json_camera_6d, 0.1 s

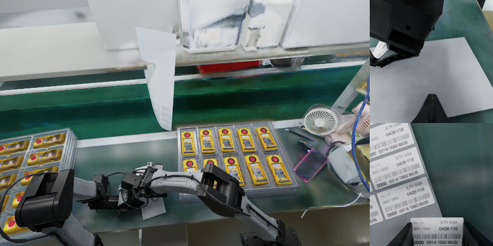R -119 286 855, 3 29 96, 100 -2 -3, 44. L -185 338 817, 90 19 38, 13 73 -67, 0. Camera 847, -3 -65 -76
{"right": {"position": [-0.119, 0.286, 0.855], "rotation": [-0.010, -0.958, 0.286, 0.999, -0.018, -0.028], "gripper": 0.044}, "left": {"position": [-0.185, 0.338, 0.817], "rotation": [0.410, -0.654, -0.636, 0.130, 0.732, -0.669], "gripper": 0.000}}

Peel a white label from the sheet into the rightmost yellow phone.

{"right": {"position": [-0.099, 0.246, 0.813], "rotation": [-0.006, -0.974, 0.224, 0.999, -0.015, -0.034], "gripper": 0.039}, "left": {"position": [-0.191, 0.349, 0.829], "rotation": [0.489, -0.624, -0.609, 0.123, 0.741, -0.660], "gripper": 0.000}}
